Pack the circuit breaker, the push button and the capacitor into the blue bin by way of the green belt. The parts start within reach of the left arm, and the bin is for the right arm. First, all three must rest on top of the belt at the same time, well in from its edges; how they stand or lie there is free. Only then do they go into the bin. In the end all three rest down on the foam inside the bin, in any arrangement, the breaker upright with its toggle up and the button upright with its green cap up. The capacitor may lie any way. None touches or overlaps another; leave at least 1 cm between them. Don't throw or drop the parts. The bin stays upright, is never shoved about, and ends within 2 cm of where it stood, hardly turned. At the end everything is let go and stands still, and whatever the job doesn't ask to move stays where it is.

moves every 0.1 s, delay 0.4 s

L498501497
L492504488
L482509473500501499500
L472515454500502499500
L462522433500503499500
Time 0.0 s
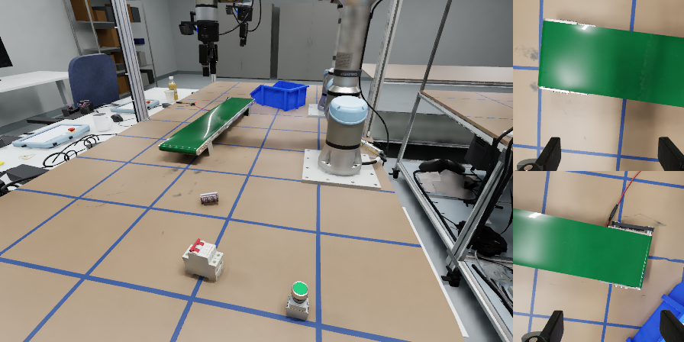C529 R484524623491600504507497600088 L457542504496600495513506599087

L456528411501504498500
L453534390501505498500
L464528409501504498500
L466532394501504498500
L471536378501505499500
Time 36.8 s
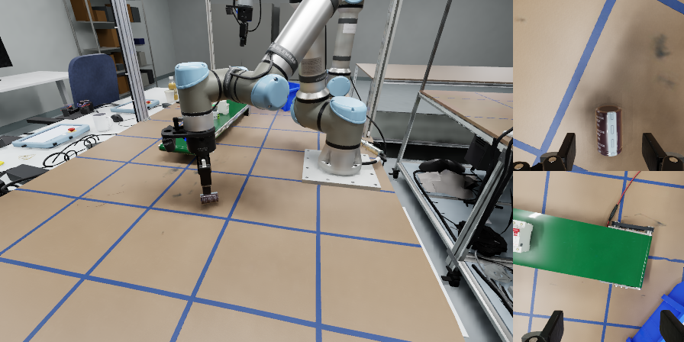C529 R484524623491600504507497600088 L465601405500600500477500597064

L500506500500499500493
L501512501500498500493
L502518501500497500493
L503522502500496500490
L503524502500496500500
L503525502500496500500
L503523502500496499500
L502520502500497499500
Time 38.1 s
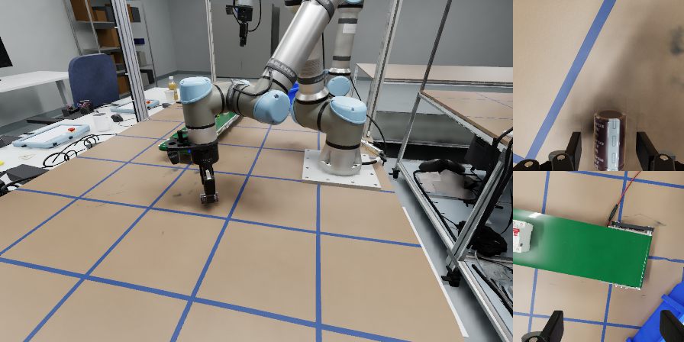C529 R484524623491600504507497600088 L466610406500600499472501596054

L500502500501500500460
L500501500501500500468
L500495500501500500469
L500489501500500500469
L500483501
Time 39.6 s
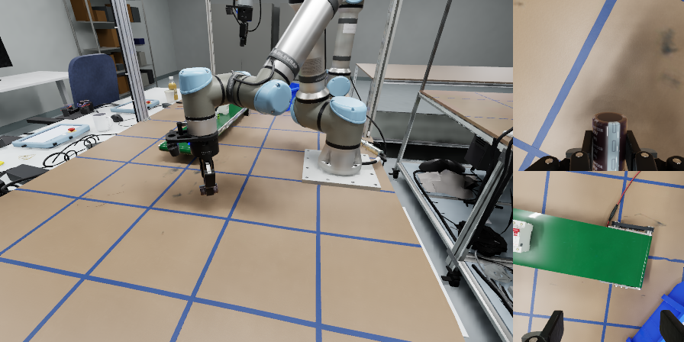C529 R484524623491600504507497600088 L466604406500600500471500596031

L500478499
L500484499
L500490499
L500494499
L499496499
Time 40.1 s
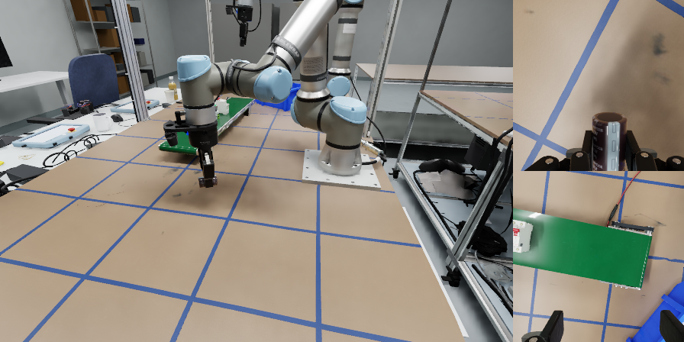C529 R484524623491600504507497600088 L466597406500600500471500596030

L499498499
hold
hold
hold
hold
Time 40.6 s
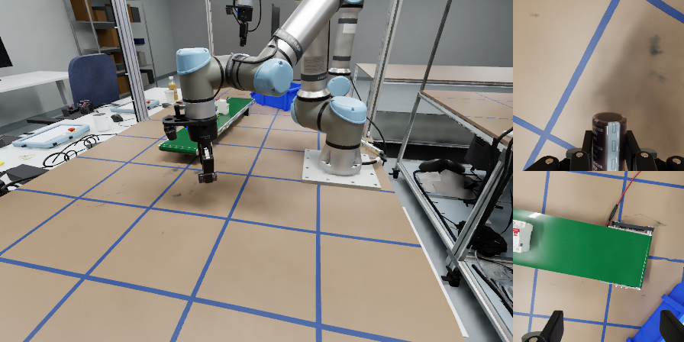C529 R484524623491600504507497600088 L466593406500600499471500596030

hold
L497501504
L488500516501503500490
L474498535501506500490
L459495558501510500490
L446493585500514499490
L438491612500517499490
L451493594500514499490
L451492613500516500490
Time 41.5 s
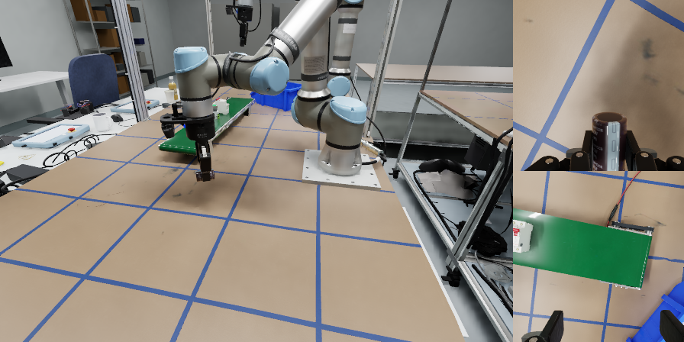C529 R484524623491600504507497600088 L462593411500600500474500597030

L455491632500518500490
L466493609500514500490
L471492631500516500490
L479492647500518500490
L487493620500515500490
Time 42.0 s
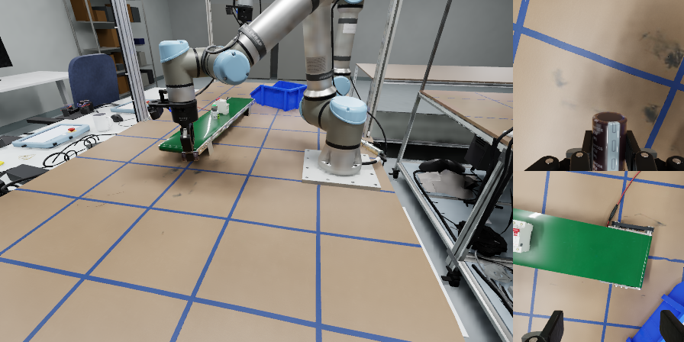C529 R484524623491600504507497600088 L447591438500600500488500599030

L495493635500516500490
L505493641500517500490
L507494613500513500490
L514494617500513500490
L520494611500513500490
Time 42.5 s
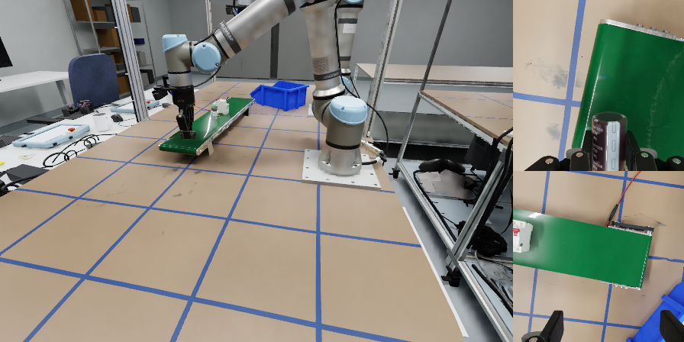C529 R484524623491600504507497600088 L438588480500600500507500600030

L523495602500512499490
L521496583500510499490
L516498556500506499490
L511499533500504500490
L506500517
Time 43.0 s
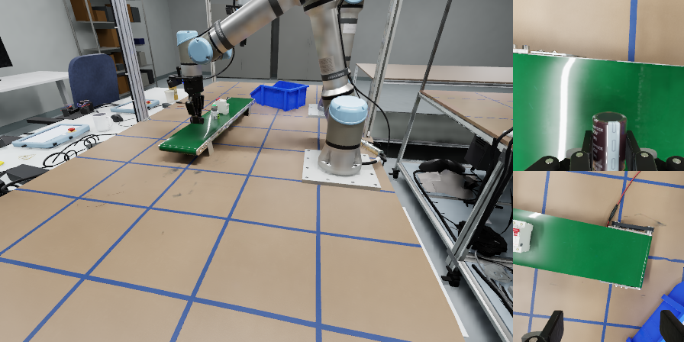C529 R484524623491600504507497600088 L441586513499600500520500598030

L504500509
L502500504
L501500502
hold
hold
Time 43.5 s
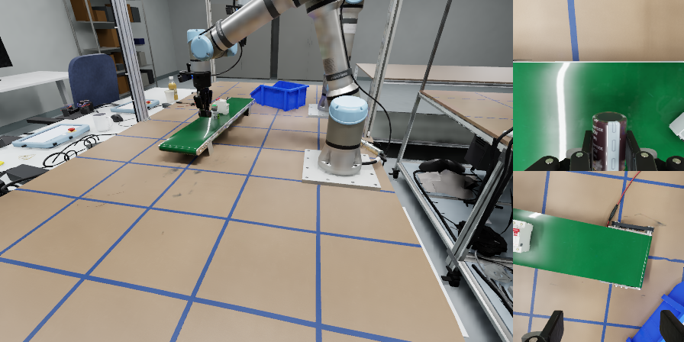C529 R484524623491600504507497600088 L445585529500600500527500596030

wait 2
L500506500
L500512500
L500518500
L500522499
L500523499
L500519499
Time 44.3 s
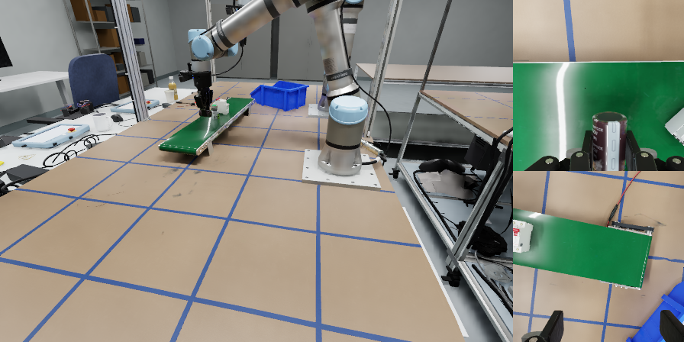C529 R484524623491600504507497600088 L445586530499600500528500596030

L500515499
L500512500
L500509500
L500507500
L500504500500500499534
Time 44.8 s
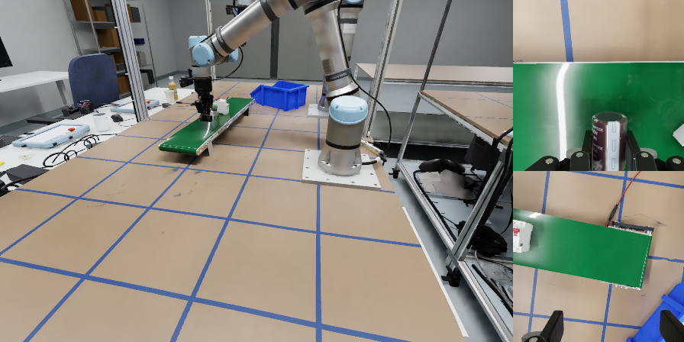C529 R484524623491600504507497600088 L445591530499600500527500596030

L501503499500500499534
L501501499500500500534
L500499499500500500534
L500493500500500500532
L500487500500500500518
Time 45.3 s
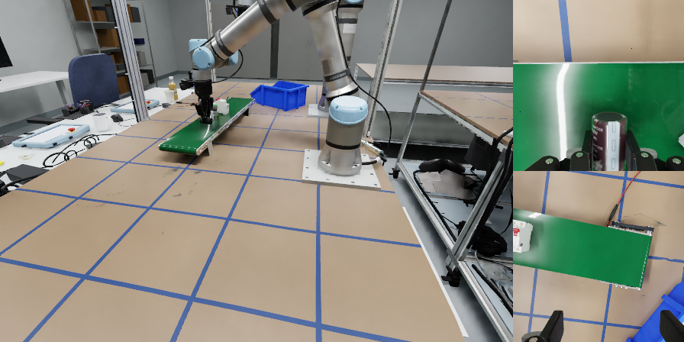C529 R484524623491600504507497600088 L445594530500600500527500596030

L500481500
L499476500
L499474500
L499473500
L499478500
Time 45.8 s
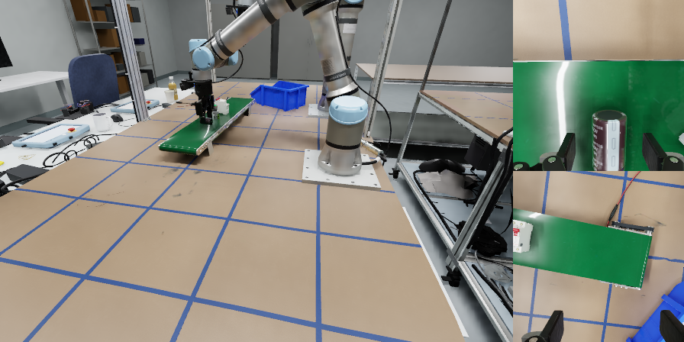C529 R484524623491600504507497600088 L446593530500600499527500596064

L499484500
L499489500
L499493500
L499496500
L499497500
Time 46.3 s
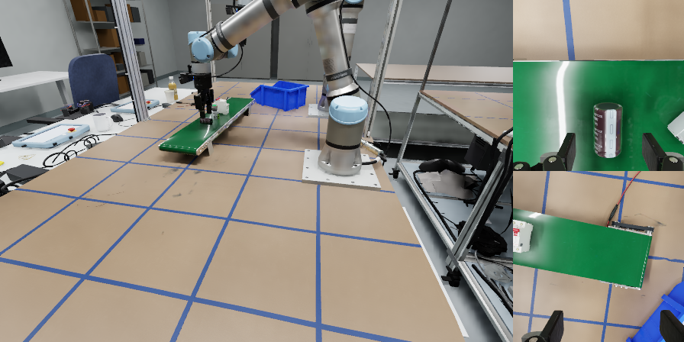C529 R484524623491600504507497600088 L446587530500600499527500596063

hold
hold
hold
hold
hold
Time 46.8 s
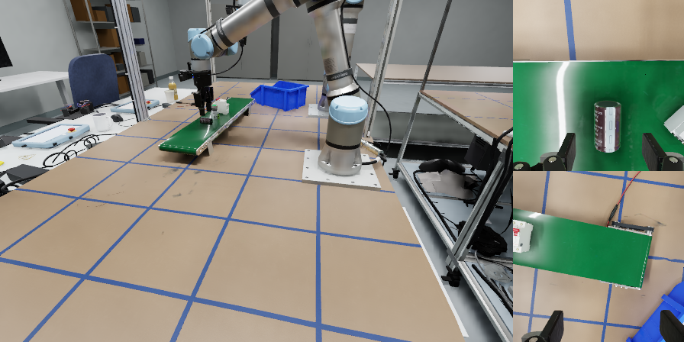C529 R484524623491600504507497600088 L446585530500600500527500596063

L498499490
L492493463
L487485425
L486478385
L490481399
L496477377
L506475365
L508480391
